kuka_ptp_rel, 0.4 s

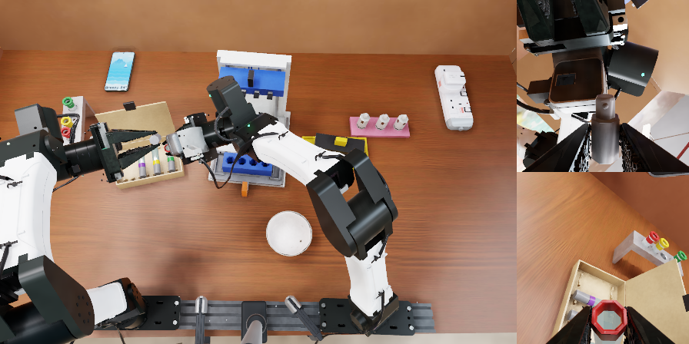R joints 40 118 85 -5 -52 -65, 328 177 187, -10 92 -38, 80 30 52, 17. L joints 21 79 62 -62 82 -62, 282 183 302, 39 -91 -14, 74 22 63, 16. Camera -44 -21 886, 41 1 -91, 1 -100 0

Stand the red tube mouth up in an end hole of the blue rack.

R: PTP_REL {A1 -0.05, A2 -1.00, A3 0.37, A4 -1.56, A5 0.39, A6 -1.02}
R: GRIP(0.0)
L: PTP_REL {A1 -0.84, A2 -1.83, A3 0.71, A4 1.01, A5 -3.70, A6 -6.48}
L: GRIP(0.0)
